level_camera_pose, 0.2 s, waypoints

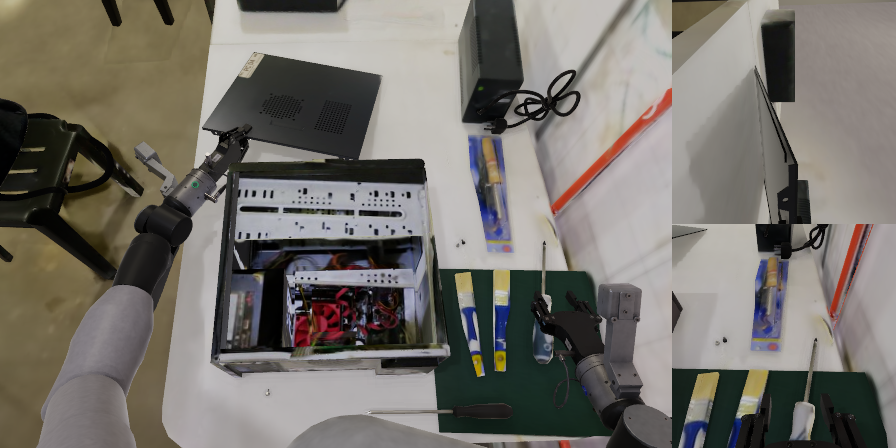R 372 737 209, 1 55 84, 100 0 -1, 47. L -182 748 568, 51 8 86, 3 -100 8, 7. Camera 831, 0 90 43, 100 0 0
R593684302501555584600500499047 L454687392551508586503400508007

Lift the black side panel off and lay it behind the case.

L454689392551509586502400510000
